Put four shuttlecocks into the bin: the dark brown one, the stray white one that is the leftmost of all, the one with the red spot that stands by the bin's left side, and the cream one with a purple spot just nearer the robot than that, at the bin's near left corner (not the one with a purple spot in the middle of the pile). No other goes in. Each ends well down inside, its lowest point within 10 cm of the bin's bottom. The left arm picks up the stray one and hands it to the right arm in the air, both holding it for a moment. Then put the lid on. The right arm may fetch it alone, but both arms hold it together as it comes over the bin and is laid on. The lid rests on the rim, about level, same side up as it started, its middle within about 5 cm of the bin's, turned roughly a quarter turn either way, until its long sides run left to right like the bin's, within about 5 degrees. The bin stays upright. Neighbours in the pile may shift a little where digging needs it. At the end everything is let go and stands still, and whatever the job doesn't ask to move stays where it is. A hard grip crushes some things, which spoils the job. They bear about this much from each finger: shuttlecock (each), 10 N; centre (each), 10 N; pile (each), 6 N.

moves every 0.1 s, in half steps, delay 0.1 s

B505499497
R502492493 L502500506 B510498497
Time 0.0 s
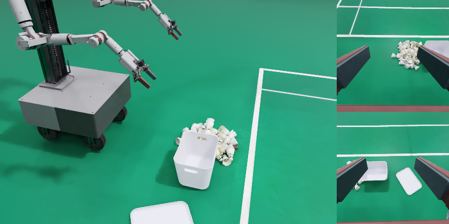C534 R476674561571567478470501405078e334632598 L516688752568570477469498405079e380634803 E500560

R502492493 L502500506 B515497496
R503494495 B518496495
R501496497 B519495495
R502498499 B519495495
B519495495
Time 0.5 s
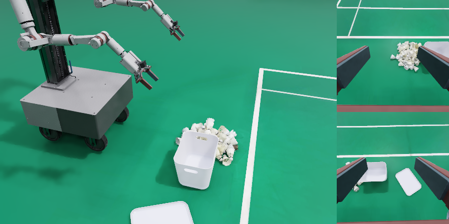C534 R479674557571567478469501405078e337632596 L521687748568570476468498405079e384634801 E500560

B519495495
B519495495
B519495495
B519495495
B519495495
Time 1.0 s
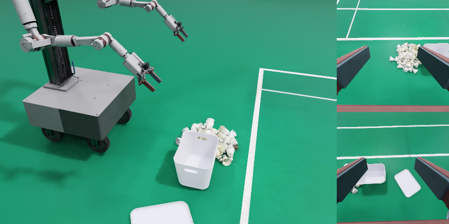C534 R483674552571567477468501405078e341632593 L527687743568570475467498406079e391634797 E500560

B519495495
B519495495
B519495495
B519495495
B519495495
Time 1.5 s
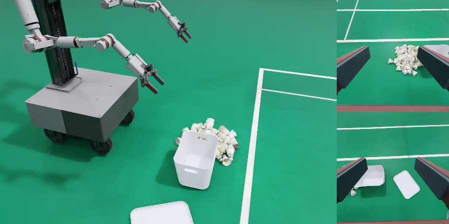C534 R487674547571567476467501406078e345632590 L533687737567570475466498406079e398634793 E500560

B519495495
B520494495
B520494495
B520494495
B519495495
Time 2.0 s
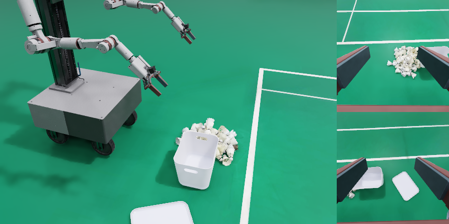C534 R490674542570567475466501406078e349632586 L539687731567570474465498406079e404634789 E500560

B519495495
B519495495
B519495495
B519495495
B519495495
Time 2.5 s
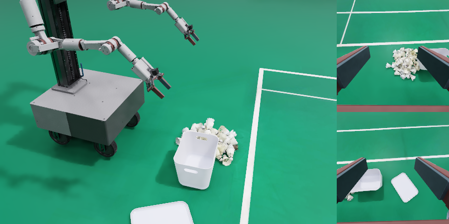C534 R494674537570567474465501406078e354632583 L544687726567570473464498407079e411634785 E500560

B519495495
B519495495
B519495495
B519495495
B520495495
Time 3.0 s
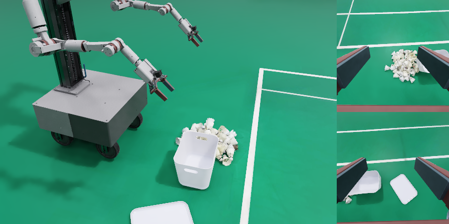C534 R497674532570567473464501407078e358632579 L550687720566570472463498407079e417634781 E500560

B520495495
B520495495
B519495495
B519495495
B519495495
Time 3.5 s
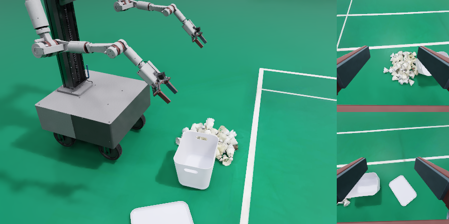C534 R501674527569567473463501407078e362632576 L556687714566570471462498408079e424634777 E500560

B519495495
B519495495
B519495495
B519495495
B519495495
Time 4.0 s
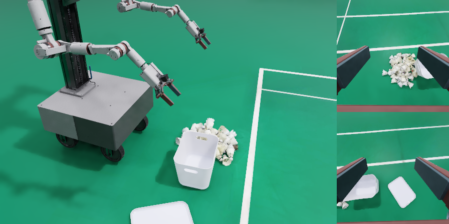C534 R504674522569567472461501408078e366632572 L561687708566570471460498408079e430634772 E500560

B520495494
B520495495
B520495495
B519495495
B519495495
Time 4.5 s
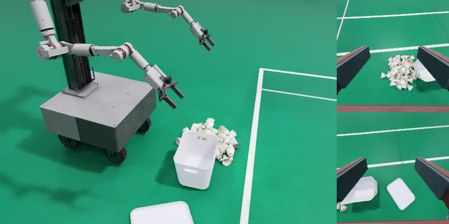C534 R508674517569567471460501408078e370632569 L567687702565570470459498409079e436634768 E500560

B519495495
B519495495
B519495495
B519495495
B519495495
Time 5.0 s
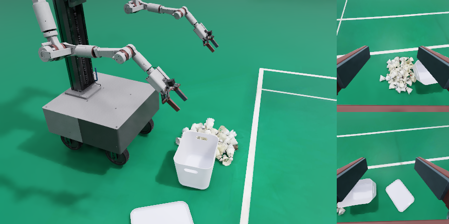C534 R511674511568567470459501409078e373632565 L572687697565570469458498409079e443634764 E500560

B519495495
B520495495
B520495495
B520495495
B519495495
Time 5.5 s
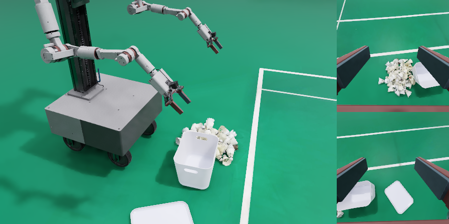C534 R514674507568567469458501409078e377632562 L577687691565570468457498410079e448634760 E500560

B519495495
B519495495
B519495495
B519495495
B519495495
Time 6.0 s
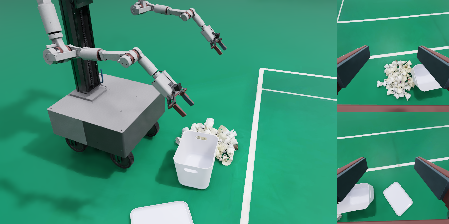C534 R517674501568567469457501410078e381632558 L583687684564570467456498410079e455634755 E500560

B520495495
B520495495
B520495495
B519495495
B519495495
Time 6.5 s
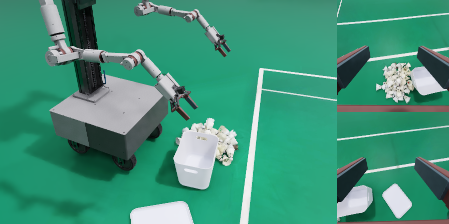C534 R520674495567567468456501410078e385632554 L589687678564570467455498411079e461634750 E500560

B519495495
B519495495
B519495495
B519495495
B519495495
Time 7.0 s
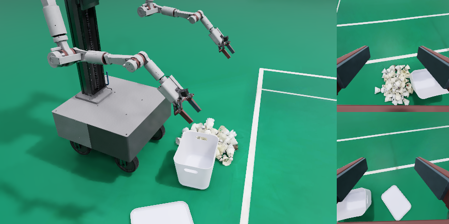C534 R523674490567567467455501411078e389632550 L594687672563570466454498411079e467634745 E500560

B520495495
B520495495
B520495495
B519495495
B519495495
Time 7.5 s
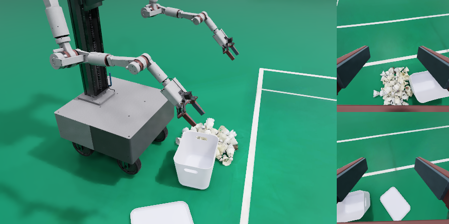C534 R526674484566567466454501411078e392632547 L599687666563570465453498412079e473634741 E500560

B514496496
B510497497
B505498498
hold
hold
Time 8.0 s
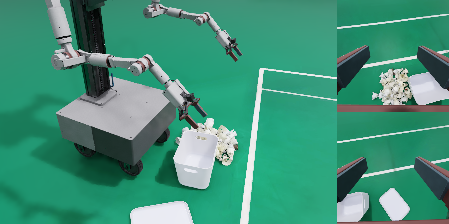C534 R527674481566567466453501412078e394632544 L601687662563570465452498412079e476634738 E500560

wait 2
R494512501503500501500 L502510499
R490522503504500503500 L504520498502498504500
R488526502505500504500 L504524498
R490524503 L506518494501500502500
R490522503504500503500 L505520497500500504500
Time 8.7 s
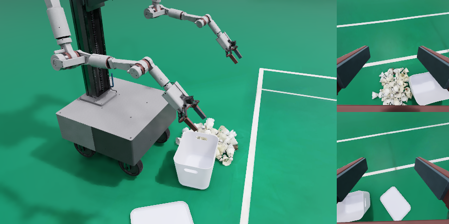C534 R526678482565569468453503412078e393632544 L602692662561571466453499412079e478634736 E500560

R488526504505498504500 L506520499500498504500
R489526501505498504500 L504522500
R488526502505500504500 L505520497501498502500
R488524504504500503500 L504522498502498504500
R488526504505500502500 L505520497
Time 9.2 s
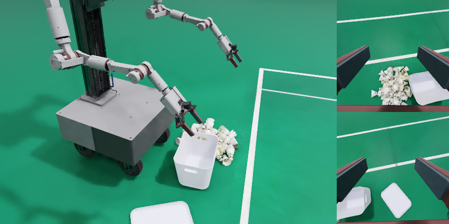C534 R523685483563572471454505411078e392632543 L603698661559574468454498411079e480634734 E500560

R488528502505500504500 L505522497502500504500
R489524501505500504500 L504520498
R490522503 L505518497502498504494
R489524501504500503500 L504520498500498504494
R488526504505498504500 L505520497499498503495
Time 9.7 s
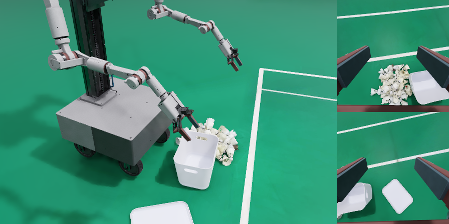C534 R520692484561575475454508412078e391632543 L604704660557576469455497411074e483634731 E500560

R489524501505500504500 L504522500502498504500
R488526502505500504500 L505520497
R488526504505500504500 L505520497502500504500
R488526504504500503500 L504522498
R490522503504498503500 L505518497501498502500
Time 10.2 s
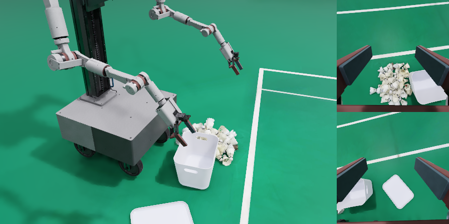C534 R517699485558578478454510412078e391632542 L605710660555578470456498410073e486634729 E500560

R489524501505500504500 L504520498
R489524501505500504500 L505520497502498504500
R488524504505500502500 L504522500
R490524503505500502500 L504520495499500503500
R488526504505498504500 L504522498500498504500
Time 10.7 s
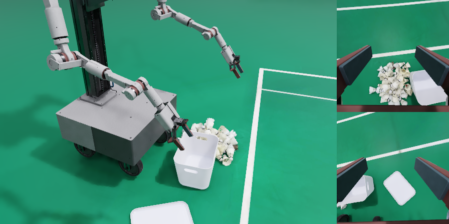C534 R513706486556581482454513412078e391631541 L606716660553580472457497410073e489633726 E500560

R489526501505500504500 L505522497
R489526501505500504500 L507520496502500504500
R490522503 L504518498
R490522503504500503500 L505518497501498502494
R491526505506500503500 L504522498502498504494
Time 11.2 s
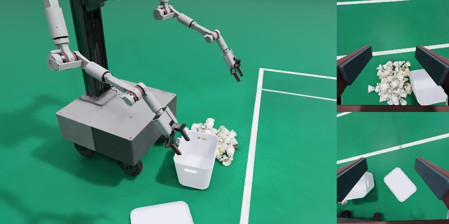C534 R511712487553583486454514412078e392631540 L607722659551582474458497409072e493632723 E500560

R490526503505500504500 L504522498
R490524503505500504500 L506520499502498504500
R490524503505498502500 L505522497
R492526502504498503500 L506520494499500503500
R490526503505500504500 L504520498500498504500
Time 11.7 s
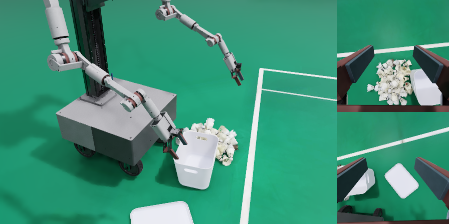C534 R508720488550586491454517413078e393631539 L608728658549584475459496409068e497631720 E500560

R492520502505500504500 L504518500
R493522504505500504500 L505518497502500504500
R495526503504500503500 L505520497
R493526504505500502500 L507520496501498502500
R493526504506500503500 L504522498502498504500
